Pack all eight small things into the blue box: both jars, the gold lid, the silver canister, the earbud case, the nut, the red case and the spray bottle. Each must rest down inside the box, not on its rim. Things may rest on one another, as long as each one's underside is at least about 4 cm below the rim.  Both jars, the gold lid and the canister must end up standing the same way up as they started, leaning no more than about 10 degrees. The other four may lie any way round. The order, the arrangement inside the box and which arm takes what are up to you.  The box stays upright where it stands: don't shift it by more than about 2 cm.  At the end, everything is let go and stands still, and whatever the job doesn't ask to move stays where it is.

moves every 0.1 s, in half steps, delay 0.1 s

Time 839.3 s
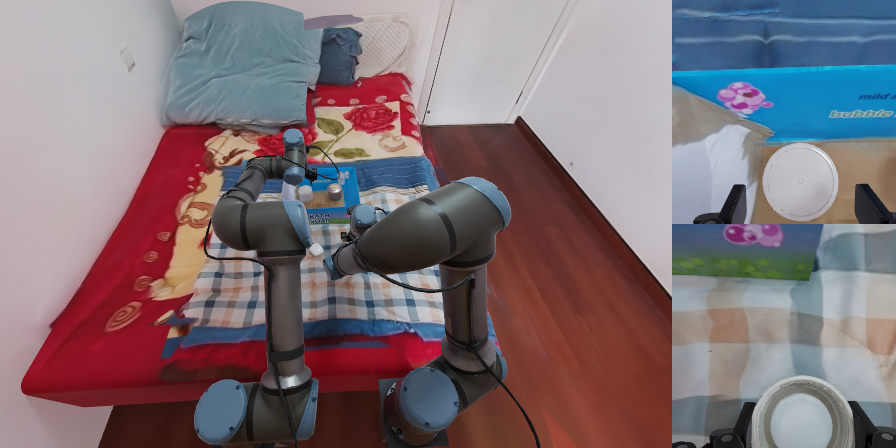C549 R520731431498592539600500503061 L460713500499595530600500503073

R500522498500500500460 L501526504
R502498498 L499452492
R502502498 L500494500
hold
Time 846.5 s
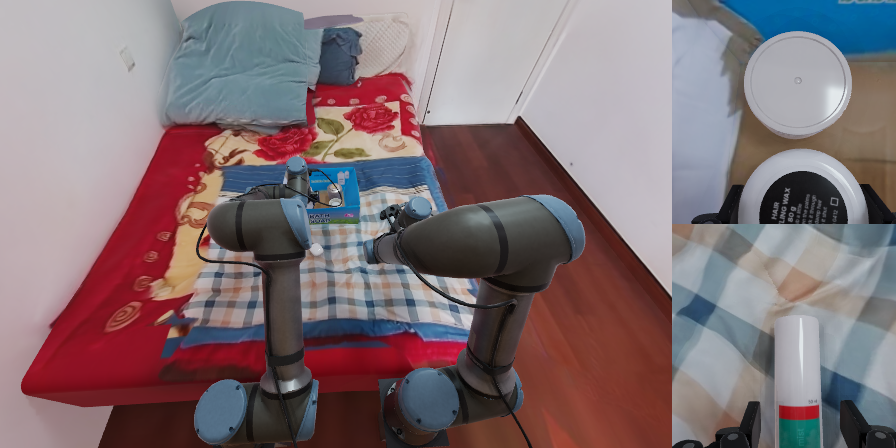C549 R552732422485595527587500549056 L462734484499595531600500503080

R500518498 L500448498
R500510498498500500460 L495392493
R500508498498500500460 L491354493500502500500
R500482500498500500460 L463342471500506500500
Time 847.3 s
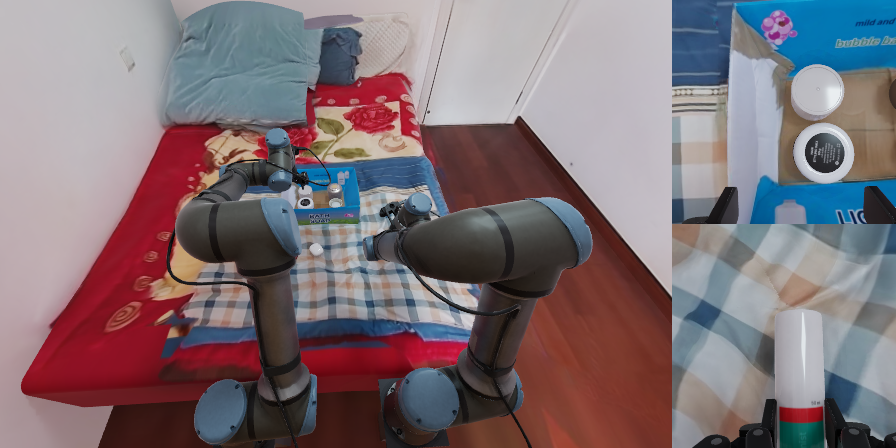C549 R549721425486595526588500547033 L448698471501595531600500494082

R423376577500516500490 L371478392502520500500
R407392591500520500490 L369498388500522500500
R403404596500520500490 L369504390500522500500
R393424605500522500490 L369514390500520500500
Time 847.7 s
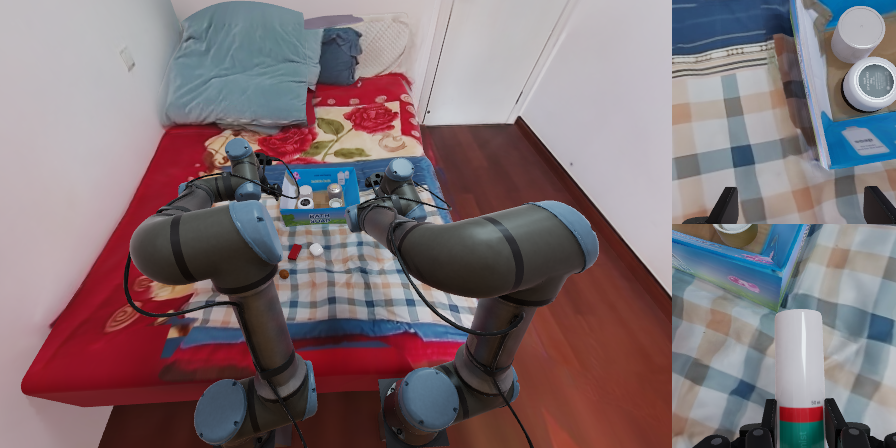C549 R536702438488595528592500538033 L428696454505595530599500483082

R391438607500522500490 L369516390502520500500
R384458612500524500490 L377518395500520500500
R384472614500524500490 L384516400500518500500
R382502618498526500490 L411512424500514500500
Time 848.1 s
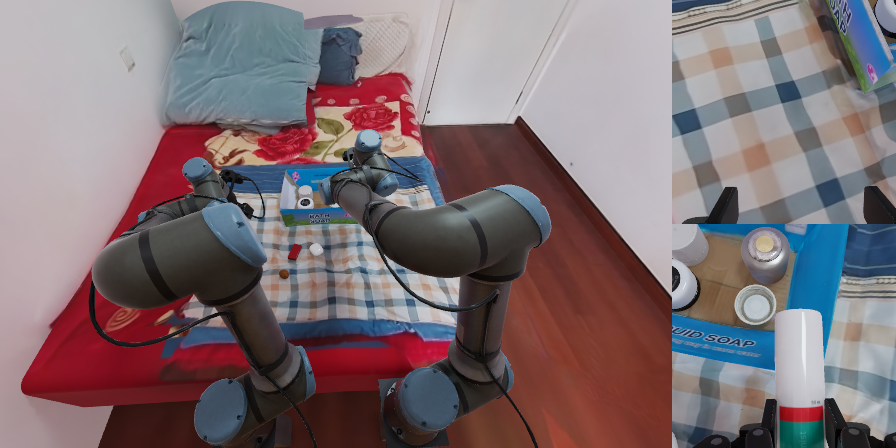C549 R513690460493595530597500523033 L402699433509595530595501469082

R382522616498524500490 L435506443500510500500
R387556610498524500490 L469500474
R391574605500522500490 L488500486
R410596589500516500490
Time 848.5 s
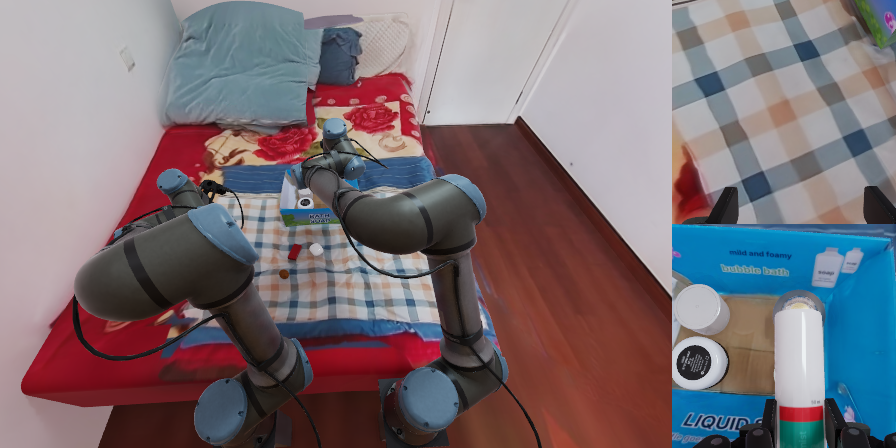C549 R493697480497595530600500508033 L394700426510595529594501465082

R421604576500510500490
R447592552
R463570537
R484536516
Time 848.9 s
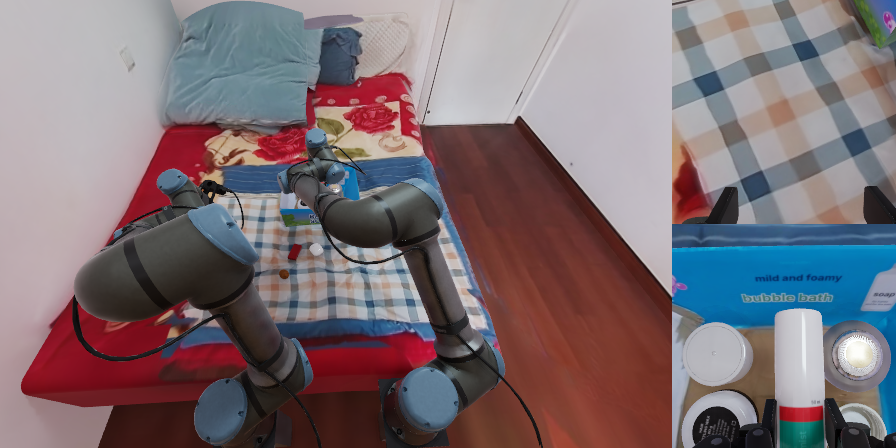C549 R482712491499595531600500503033 L394700426510595529594501465082

R493518507
R500504500
hold
R500504500
R500504500
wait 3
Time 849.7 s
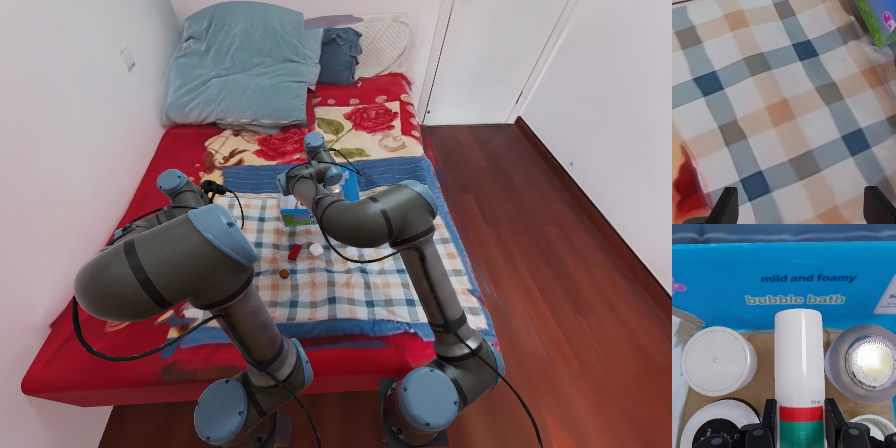C549 R481714492499595530600500503033 L394700426510595529594501465082

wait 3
R500534500
R500570500
R500598500
R500596498
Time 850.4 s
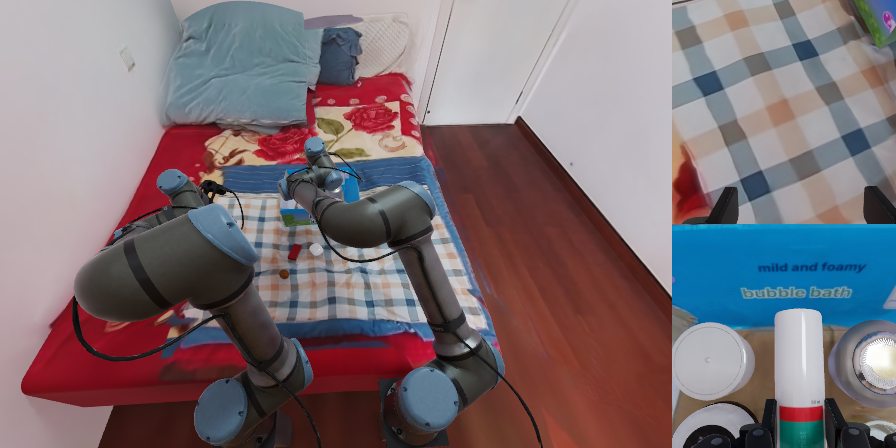C549 R481724492499595531600500503033 L394700426510595529594501465082

R500568498
R502542498
R500516500498500500514
R500510498498500500508
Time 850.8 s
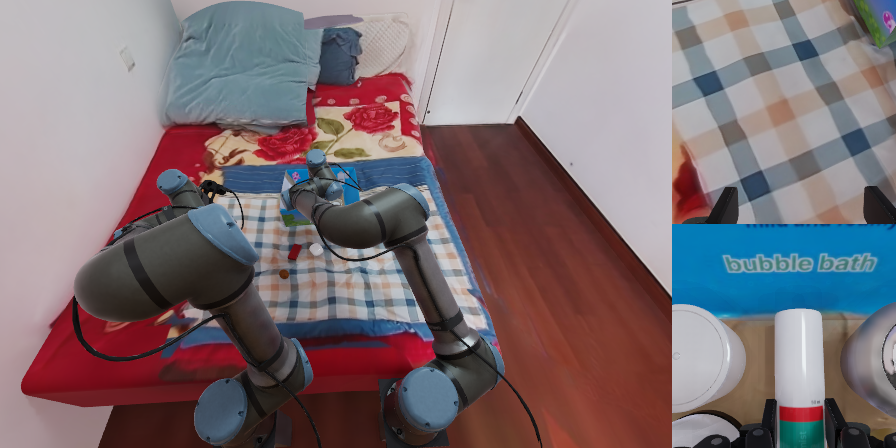C549 R481733492499595531600500503033 L394700426510595529594501465082

R500480498498500500508
R502454498
R501404490
R500368484502496500500
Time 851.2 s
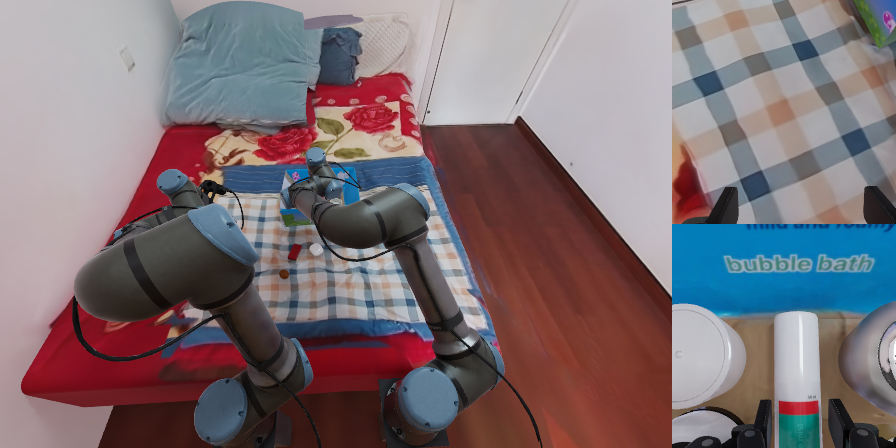C549 R481728492499596529600500503041 L394700426510595529594501465082

R498366439502486500529
R495388400502476500529
R494426362500468500527
R495442354500466500513
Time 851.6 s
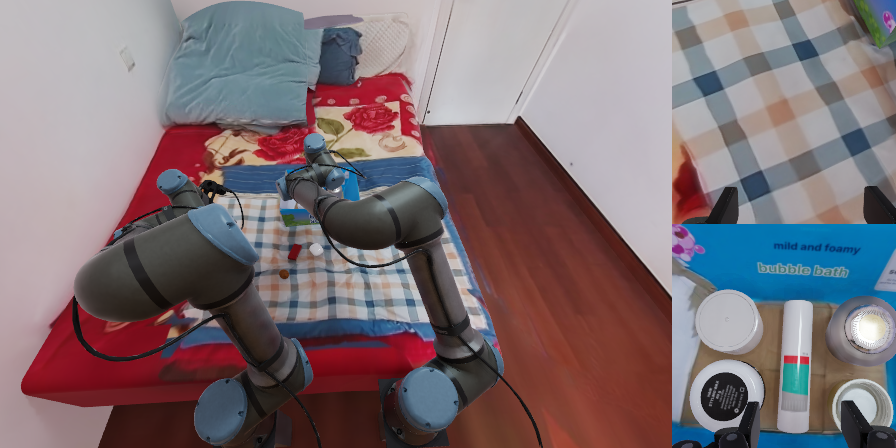C549 R480707477496595530599500515070 L394700426510595529594501465082

R496472344500464500500
R494482344500464502500
R495502342500464502500
R494512344500464500500
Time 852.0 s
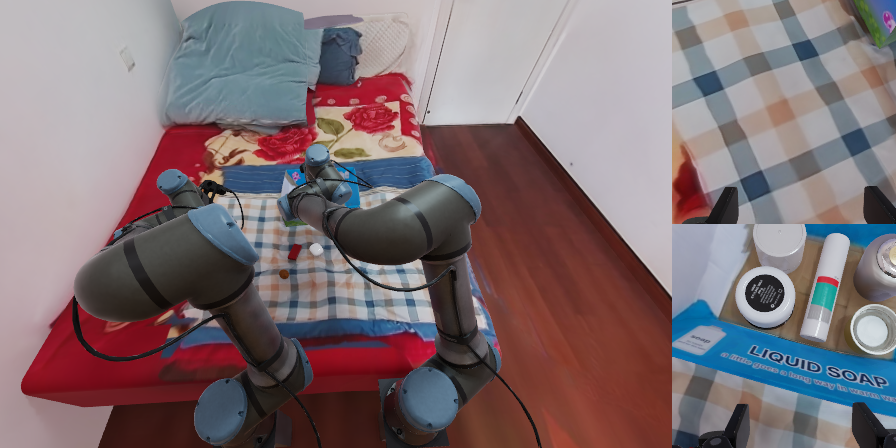C549 R480704449489595528593500536070 L394700426510595529594501465082

R495524354502466500500
R495530368502468500500
R497528403500476502500
R497524429500484500500
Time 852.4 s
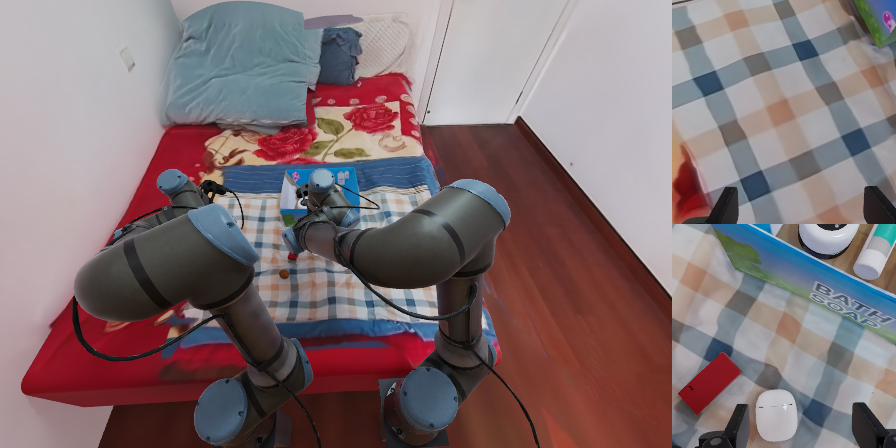C549 R479710425484595525584500553070 L394700426510595529594501465082

R498510467500492500500
R498504484
hold
hold
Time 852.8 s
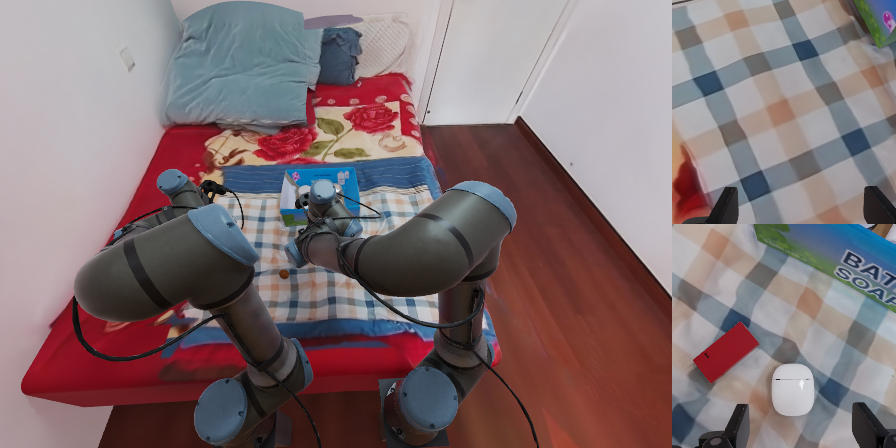C549 R479712421483595525583500556070 L394700426510595529594501465082

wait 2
R497524504
R495552505
R493590509
R492606511
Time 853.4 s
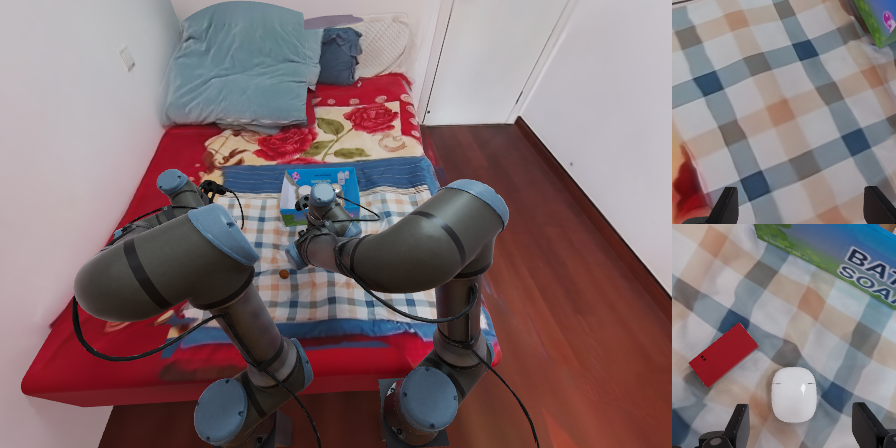C549 R478719422483595525583500556070 L394700426510595529594501465082

R495598507
R500580502
R502552498
R502538498
